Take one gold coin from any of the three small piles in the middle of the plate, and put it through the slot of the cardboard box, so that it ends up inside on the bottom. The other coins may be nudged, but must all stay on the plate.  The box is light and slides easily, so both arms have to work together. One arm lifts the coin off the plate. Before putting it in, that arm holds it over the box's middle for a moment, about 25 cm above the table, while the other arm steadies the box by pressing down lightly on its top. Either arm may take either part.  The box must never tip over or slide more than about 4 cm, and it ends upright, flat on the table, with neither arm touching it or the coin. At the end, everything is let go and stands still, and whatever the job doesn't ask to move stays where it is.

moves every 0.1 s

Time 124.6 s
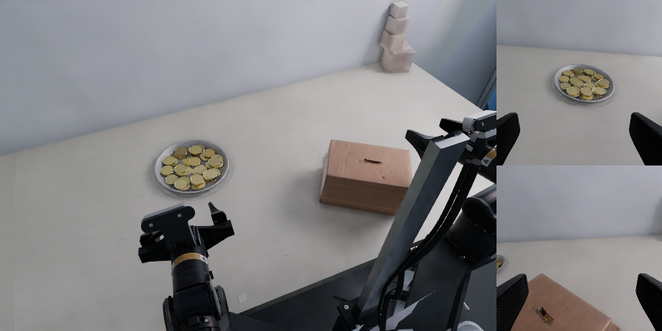C546 R598636410452517586588511547100 L470644359476531592595489529100

L500495501497501500500
L500491503494501500500
L499480509488502501500
L499471515484504501500
L498468524481506501500
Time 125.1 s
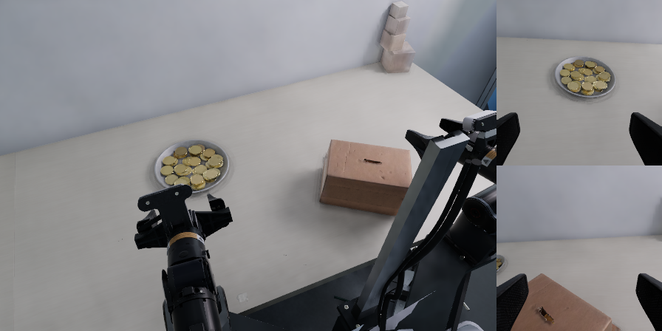C546 R598636410452517586588511547100 L469639362478544587595492529100

L497470530479507501500
L495477535479507502500
L494482539479507500500
L495489530485504499500
L495495531486505500500
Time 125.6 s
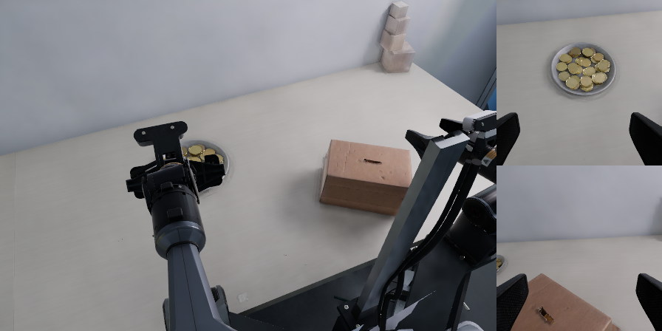C546 R598636410452517586588511547100 L467631375484566573598500522100

L493499535485505500500
L494500534486505501500
L494503535486506501500
L494509537485506500500
L494510537486506500500
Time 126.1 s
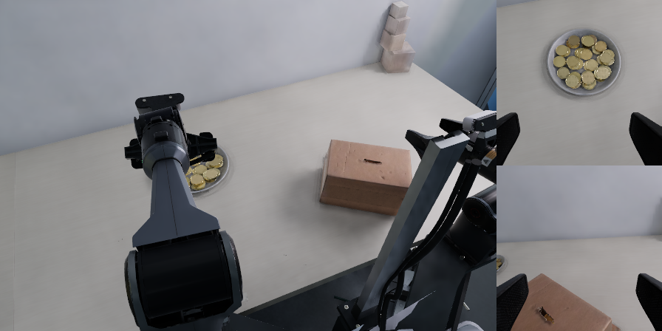C546 R598636410452517586588511547100 L464634390488581558599503515100

L494514537486506500500
L494518537486506500500
L495521537486506500500
L495525535487506500500
L496527533487506500500
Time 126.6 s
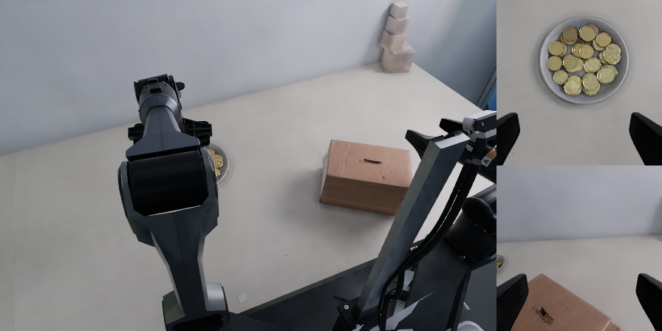C546 R598636410452517586588511547100 L461643405493591541600504508100

L496529531487506500500
L496531529487506499500
L497532526488506499500
L498530522490505499500
L499523517492504500500
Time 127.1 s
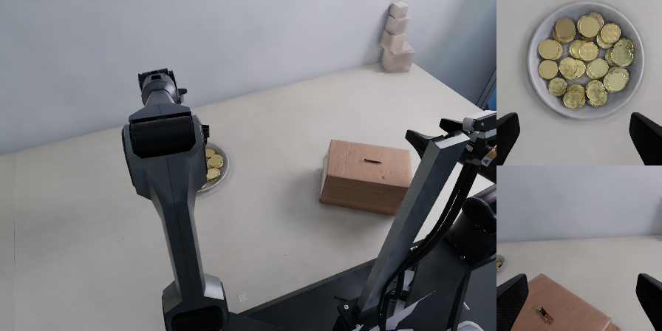C546 R598636410452517586588511547100 L459657415496597526600503501100

L500519513494504500500
L501515510495504500500
L501514509495503500500
L501511507496503500500
L502509506497503500500
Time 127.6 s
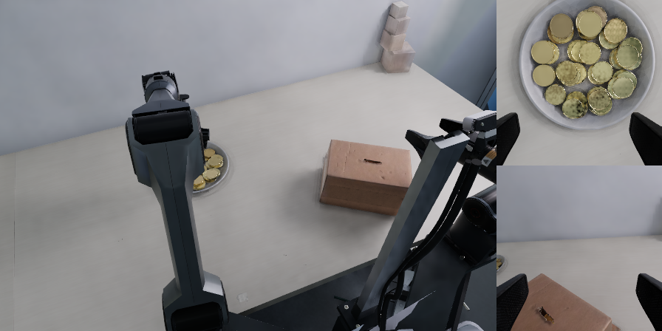C546 R598636410452517586588511547100 L458664419498598519600503498100

L501508505497502500500
L501507505497502500500
L502507505497502500500
L502507505498502500500
L502504504
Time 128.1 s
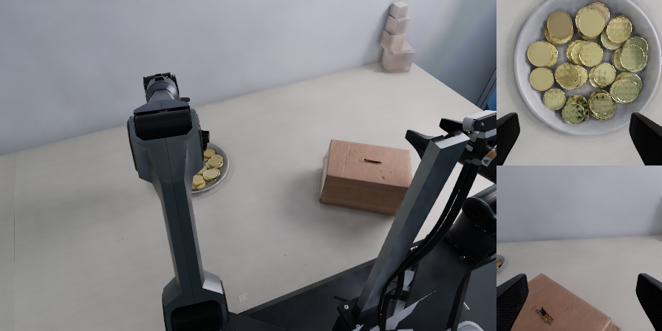C546 R598636410452517586588511547100 L458667420498599516600502497100

L502501503
L502499502
L502499502
L502499502
L502499501
hold
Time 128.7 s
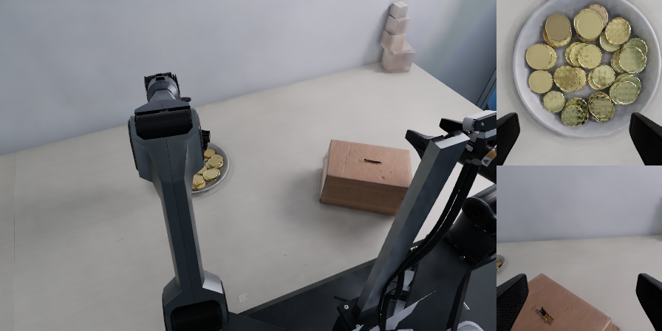C546 R598636410452517586588511547100 L459668421498599516600502496100

hold
hold
hold
hold
L501504508499502500476
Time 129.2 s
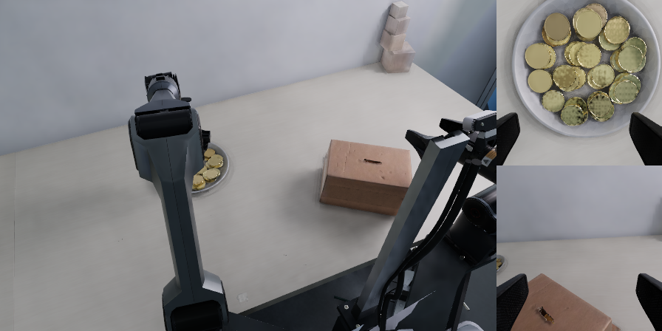C546 R598636410452517586588511547100 L459668421498599516600502496095

L502508515498504500476
L505516524496507501463
L506521526496509501474
L507522524496509501487
L505517518496507501500
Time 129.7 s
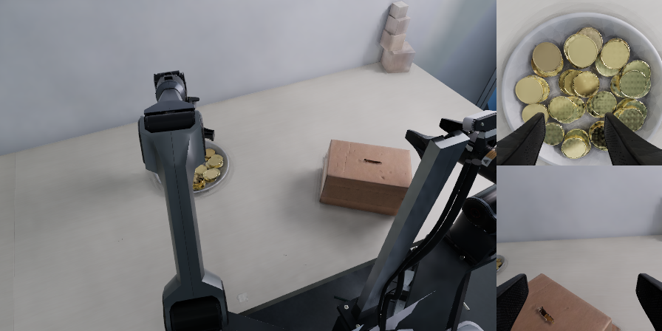C546 R598636410452517586588511547100 L461675431498599512599503486053

L504515513497505501490
L504513509497504501490
L504512507497503501494
L503510505497502500500
L503508504
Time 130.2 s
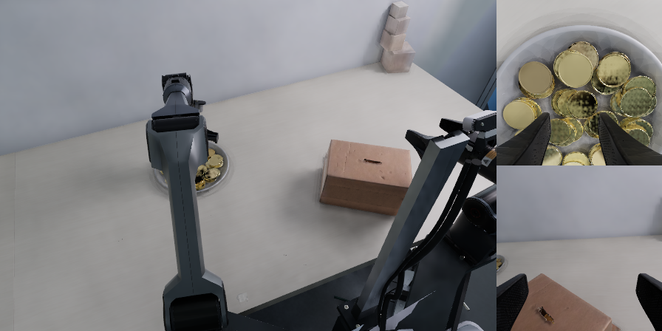C546 R598636410452517586588511547100 L462680435498600508598503481043

L502507503498502500500
L503507504
L503507504
L502506503499501500500
L501504502
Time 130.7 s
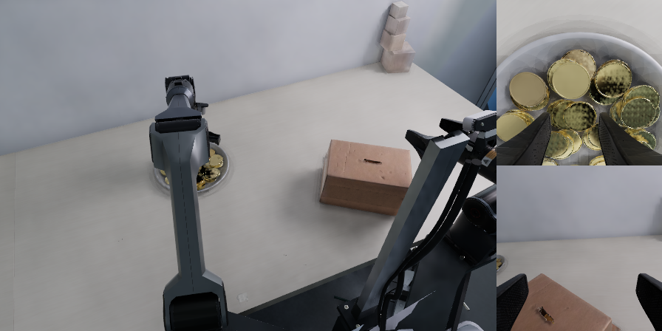C546 R598636410452517586588511547100 L463683437498600507598503479043

hold
hold
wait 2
L502502498499501500500
L504505496498501500500
L504505497
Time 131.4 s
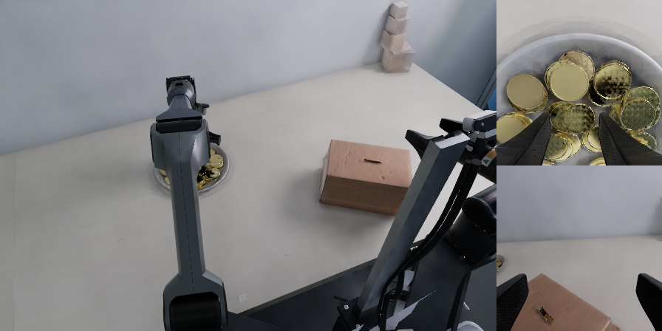C546 R598636410452517586588511547100 L464684437498600506597503478043

L503507497
L501509497498500500500
L500509497
L500510498498500500500
L500510498
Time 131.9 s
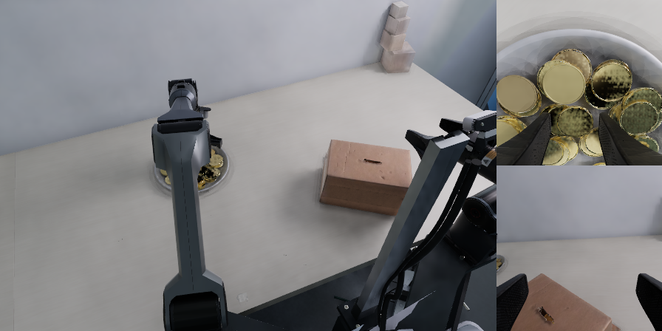C546 R598636410452517586588511547100 L464687436498600504597502477043

L500509499498500499500
L500505500
L500505499
L500505498
L500504498
L500505498
L500504498
L500504498
L500504498
L500504498
L500503498
L500503499
L500503499
L501503499
L501503499
L500503499
L500502499
L500502499
L501502499
L501502499
L501502499
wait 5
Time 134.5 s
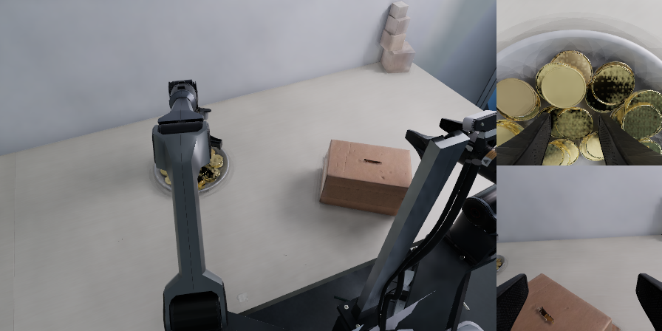C546 R598636410452517586588511547100 L464687436498600503597502476043

L500501499500500500482
L500501499500500500482
L501502498499500500490
L502502498499500500493
L502501498499500500493
L502501498499500500493
L502499499
L502497499
L502491499501500500490
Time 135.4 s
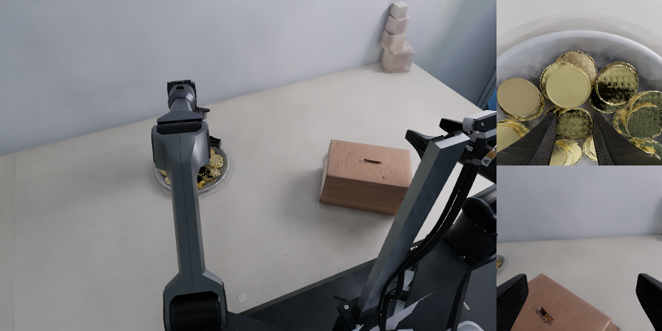C546 R598636410452517586588511547100 L464687437498600504597503477033

L502485498502500501490
L502476498503500501504
L501467501505500501500
L499468505506500501490
L498470508507500501490
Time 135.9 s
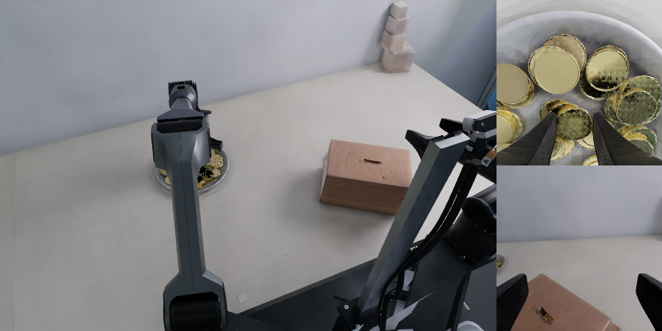C546 R598636410452517586588511547100 L465687433499600501597502476033

L497471510507500501490
L497472511507500501504
L497472511507500502500
L496472511507500502490
L496476510506500502490
